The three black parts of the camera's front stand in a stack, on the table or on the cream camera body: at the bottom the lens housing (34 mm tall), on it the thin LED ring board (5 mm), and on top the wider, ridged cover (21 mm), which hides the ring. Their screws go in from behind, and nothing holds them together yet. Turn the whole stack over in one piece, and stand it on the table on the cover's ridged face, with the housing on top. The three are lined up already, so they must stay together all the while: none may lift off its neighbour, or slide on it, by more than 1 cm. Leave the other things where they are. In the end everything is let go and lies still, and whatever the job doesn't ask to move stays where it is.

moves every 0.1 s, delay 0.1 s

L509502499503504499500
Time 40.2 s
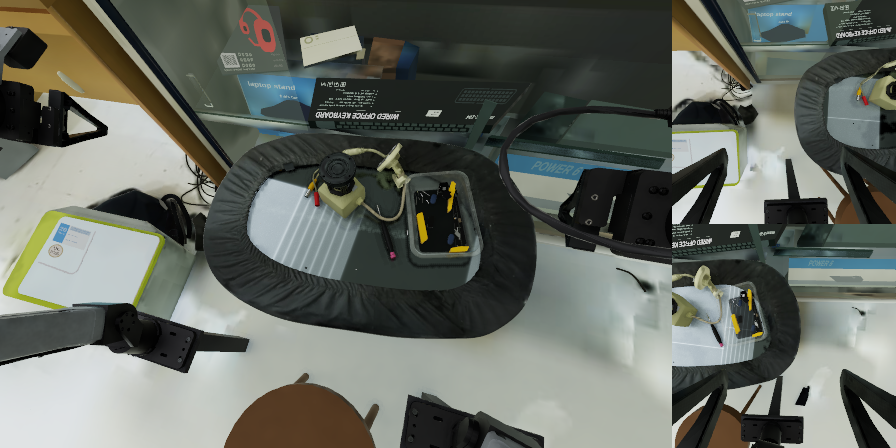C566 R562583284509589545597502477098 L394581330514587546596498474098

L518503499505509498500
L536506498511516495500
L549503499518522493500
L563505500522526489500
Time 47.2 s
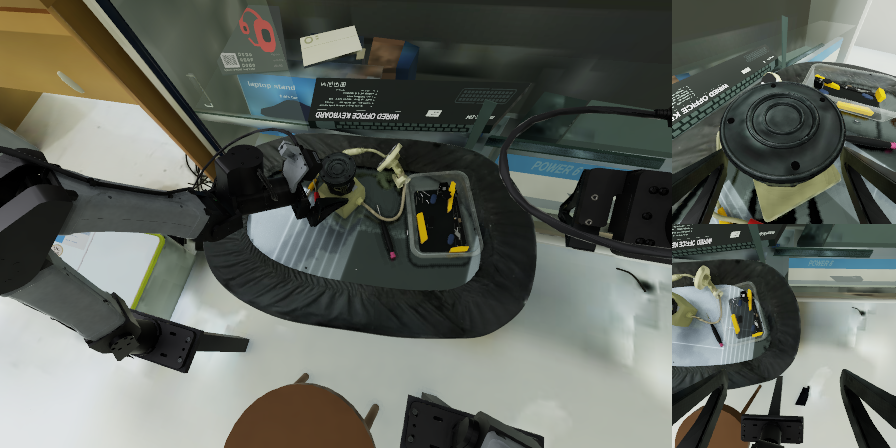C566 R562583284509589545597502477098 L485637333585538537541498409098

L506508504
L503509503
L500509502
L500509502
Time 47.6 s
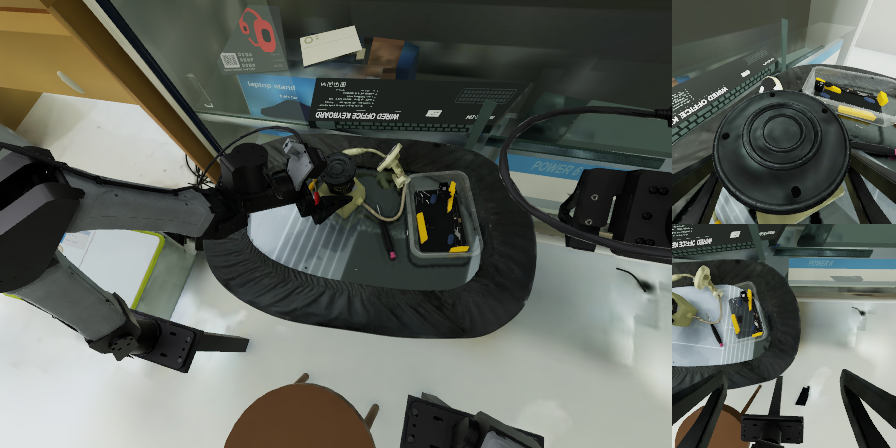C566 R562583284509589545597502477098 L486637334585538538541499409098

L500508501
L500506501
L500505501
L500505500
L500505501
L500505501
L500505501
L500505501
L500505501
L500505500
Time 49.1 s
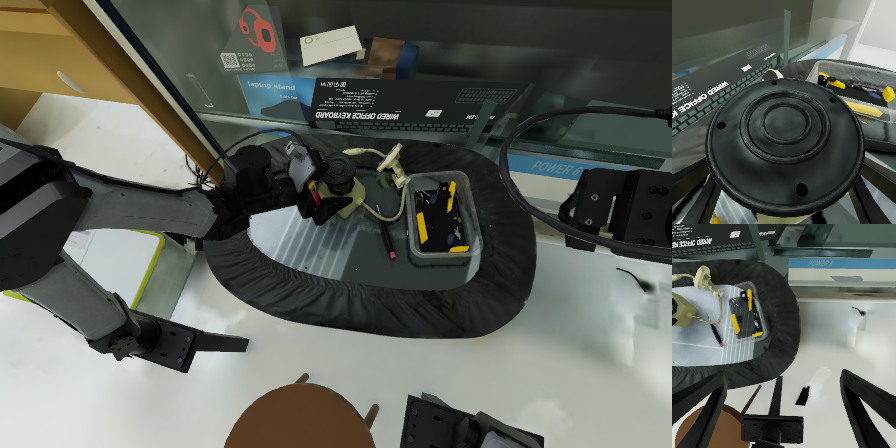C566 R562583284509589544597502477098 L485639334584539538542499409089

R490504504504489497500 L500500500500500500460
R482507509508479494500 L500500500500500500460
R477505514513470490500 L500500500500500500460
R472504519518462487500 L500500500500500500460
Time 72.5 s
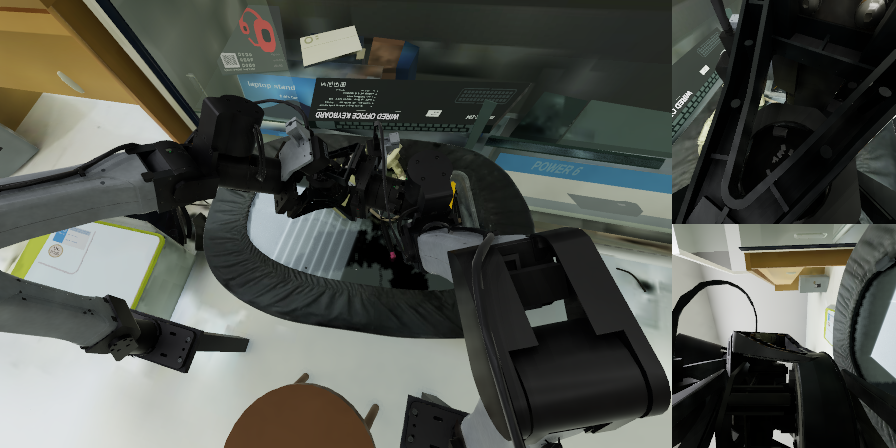C566 R477614322406500535499600497098 L484619319579560512517498401063

L501499501
L501498501
L501498501
L501498501
L501498501
R508500497 L501498501
R515500494 L501498501
R530499488 L501498501
R543496484 L501499501
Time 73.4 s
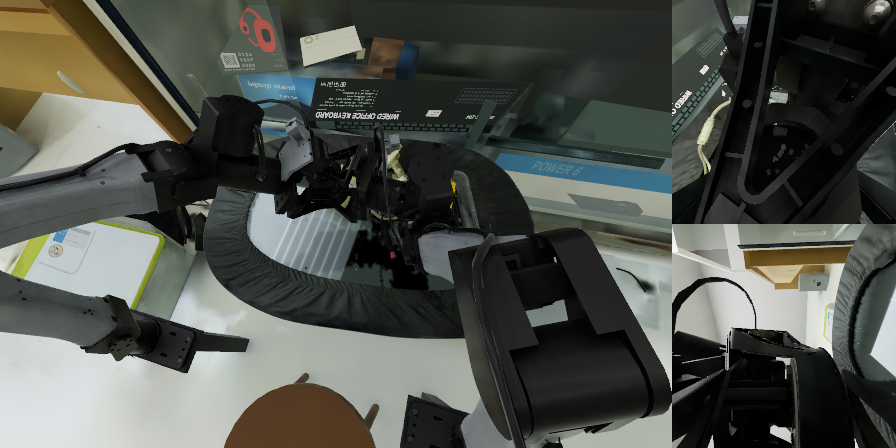C566 R479616321406501534500600496098 L484619319579560512517498401063

R551489481 L496499498
R550482479504498500500 L490500494
R542481478504497500500 L479506488
R536483478503496500500 L471509483
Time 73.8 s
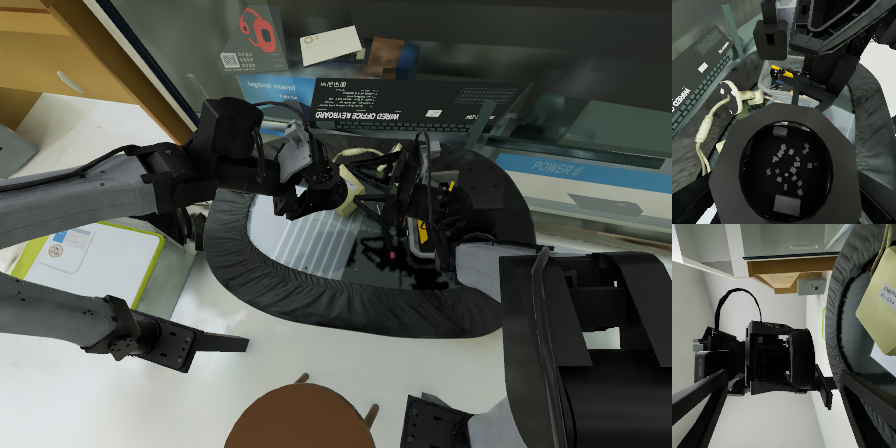C566 R497614317407500537499600497098 L482621317578561512517497401063

R524489481501496500500 L469519484502500497490
R516492485500496500500 L472527485503501496490
R507495489499497500500 L480539489503501497490
R503496492 L486544493503501497490
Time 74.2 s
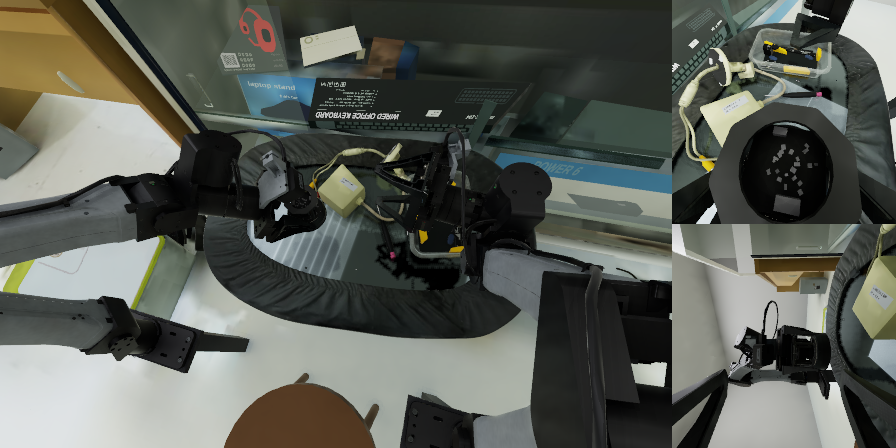C566 R503611314406500535499600499098 L471633310577563511518495402063

R502497494 L494540498504501496490
R502498496 L498541502504501495490
R502498496 L501536504503501495490
R502498497 L502530504504501495490
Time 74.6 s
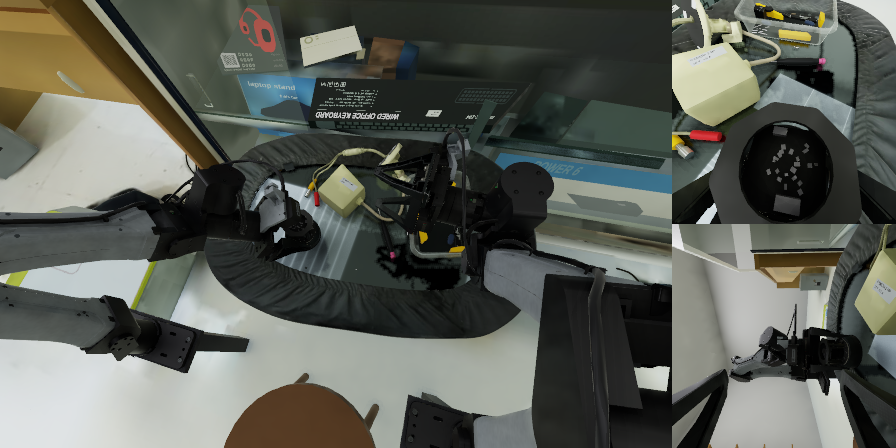C566 R503611313406500533499600499098 L467648308576564511518495402063

R503498497 L504520505504501495490
R503498497 L504515505504501495490
R503498497 L503509504504501496490
R503498497 L501507502502501497490
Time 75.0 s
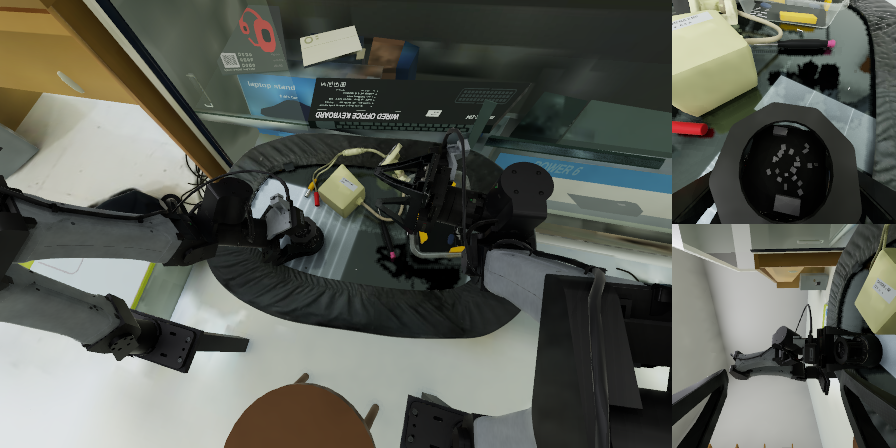C566 R503611313406500533499600499098 L469653309579560513518498402063

R503498497 L500505500
R502498497 L500503501501501499490
R501499498 L500503500
R501500499 L500504500
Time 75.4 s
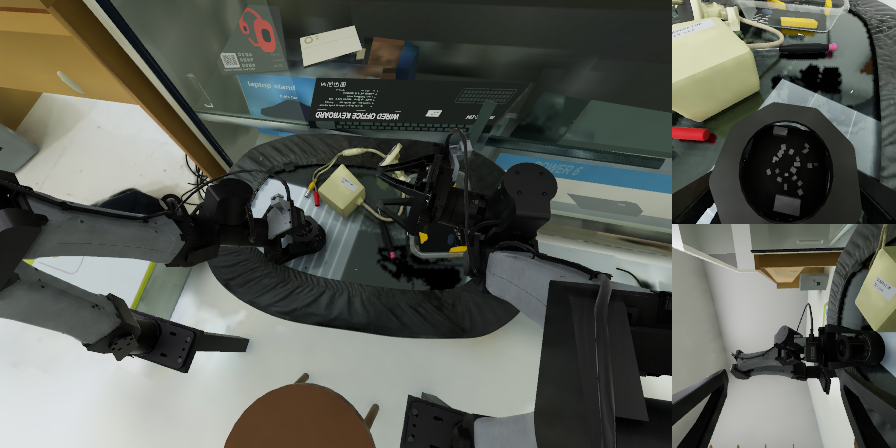C566 R503610312406500534499600498098 L469653310579559513517498402063

L499504500
L499505499
L499505499
L499505499
L499505499
L499505499
L499505499
L499505499
L499505499
L498505499
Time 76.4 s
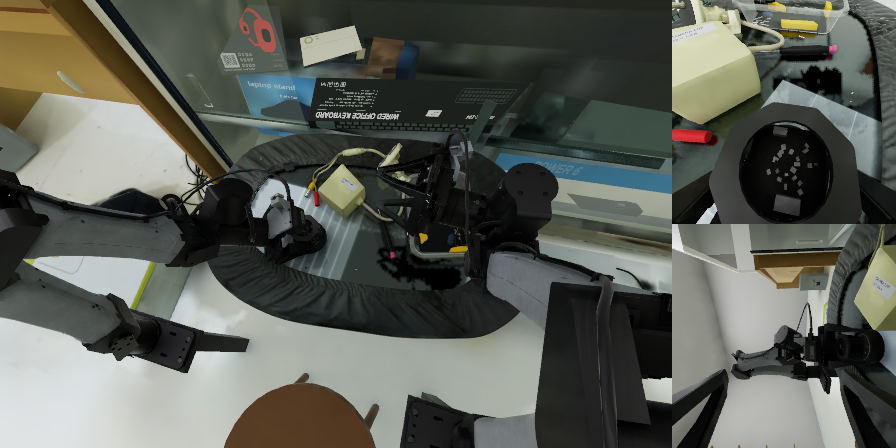C566 R503610312406500534499600497098 L469653310580559513517499401063

L498503499
L498503499
L498503499
L499502499499500500536
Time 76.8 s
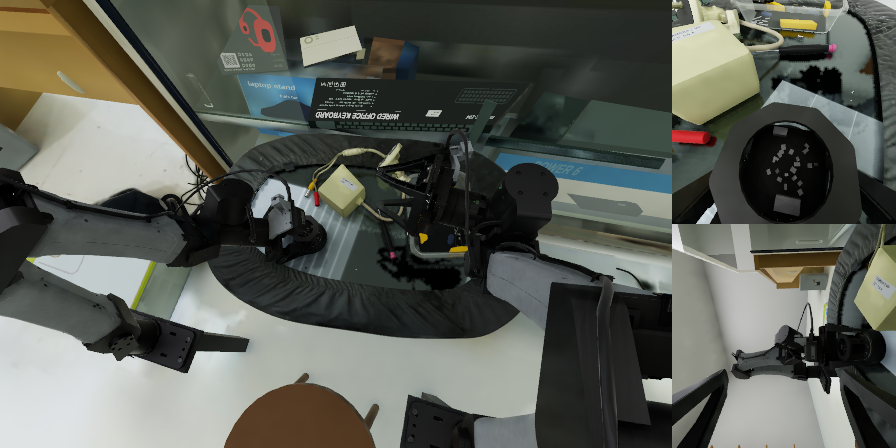C566 R503610312406500534499600497098 L469653310580559513517499401063

L500500500500500500536
L500500500500500500530
hold
L495497499
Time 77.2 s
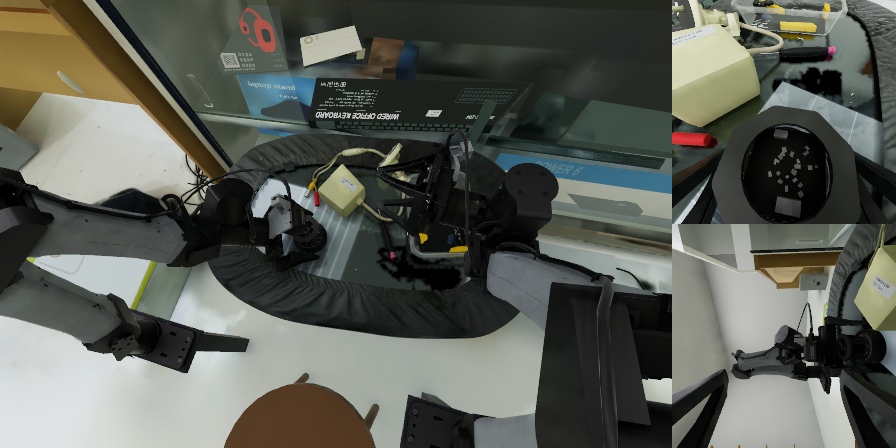C566 R503610312406500534499600497098 L470653310580558513516500401097

L491492498
L483481497
L476470495
L470463492
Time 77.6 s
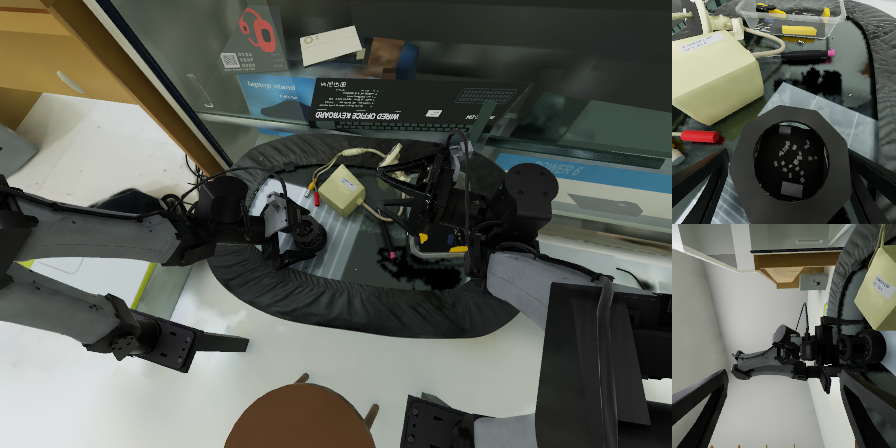C566 R503610312406500534499600497098 L467647311581556515517501402097

L467465489497501503500
L466472485495501505500
L466478483493501506500
L474486485493502506500
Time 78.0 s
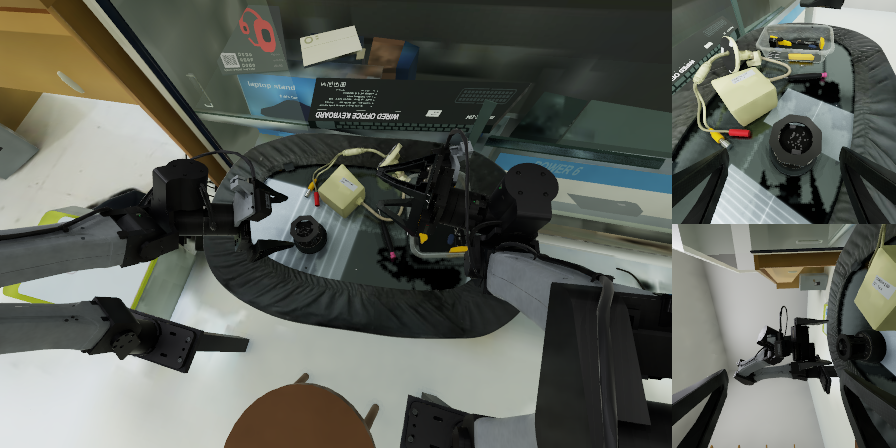C566 R503610312406500534499600497098 L458634310582555517518503402097

L482490488494502505500
L490496491495502504500
L494499492496501503500
L496497495497501502500
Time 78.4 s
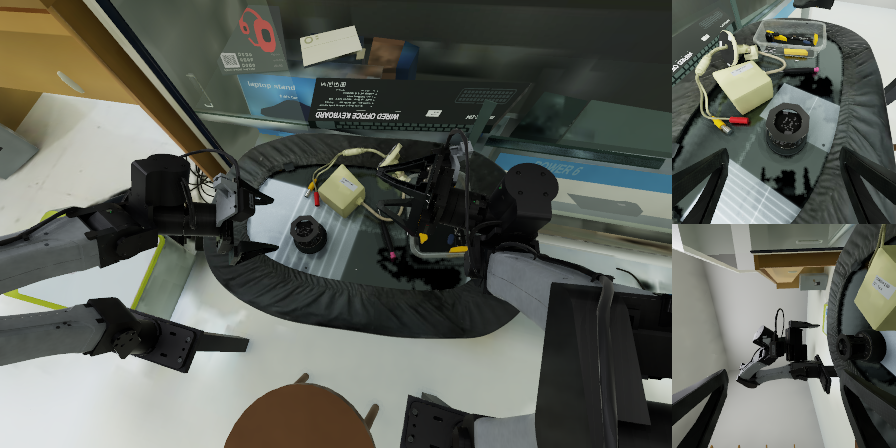C566 R503610312406500534499600497098 L454632308580558513517499401097

L498495497
L498493499
L499493500
L499492500
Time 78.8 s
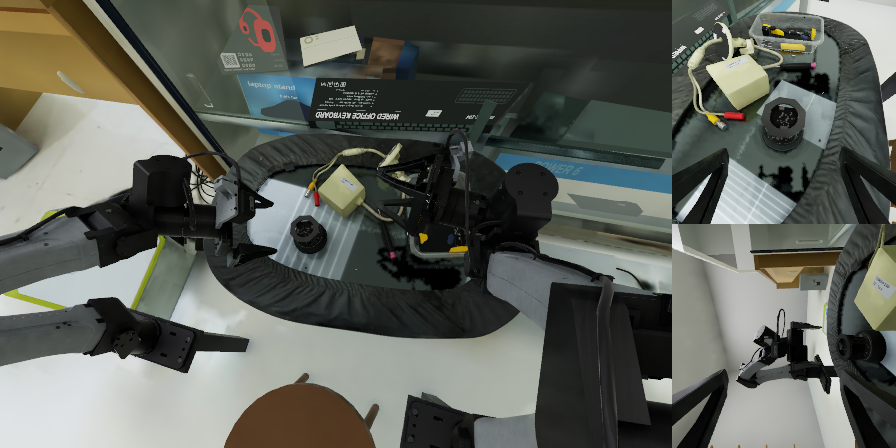C566 R503610312406500534499600497098 L454633307580559512517498401097

L500493500
L500493500
L499493500
L500492500
L500492500
L499493500
L499493500
L499493500
L499493500
L499493499
L499493499
L500493500
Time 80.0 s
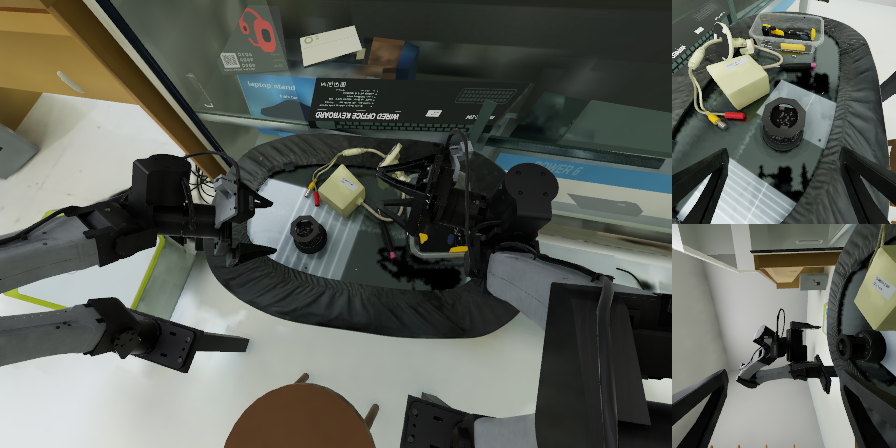C566 R503610312406500534499600497098 L454632307580559512516498401097

L500494500
L500495500
L500495500
L500496500
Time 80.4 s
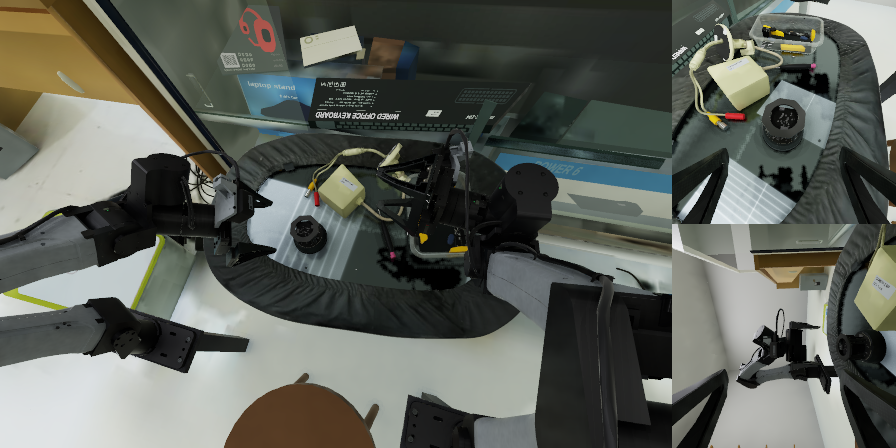C566 R503610312406500534499600497098 L454632307580559512516498401097

L500495500
L500496500
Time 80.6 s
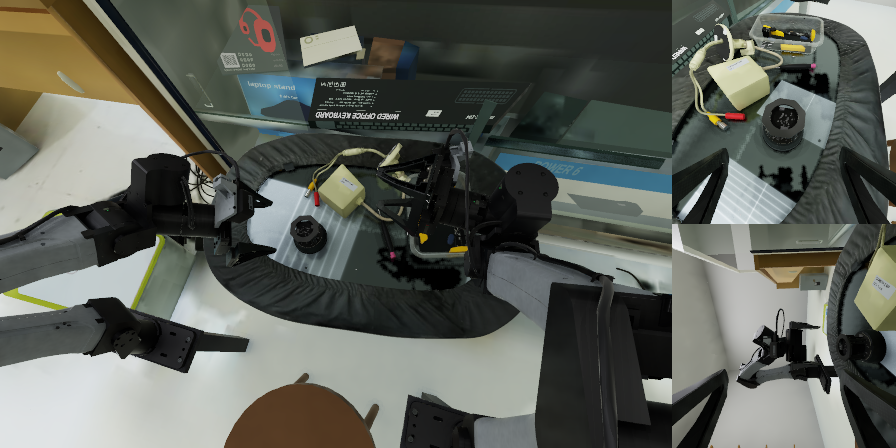C566 R503610312406500534499600497098 L454632307580559512516498401097

done
